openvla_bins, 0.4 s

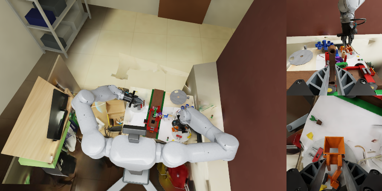R 273 258 1316, -12 52 85, -18 -85 50, 24. L -7 57 1301, 94 32 15, -22 85 -47, 9. Camera 1355, 2 -48 -88

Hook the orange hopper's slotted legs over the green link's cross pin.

116 122 133 127 99 133 0 128 128 128 128 128 128 0
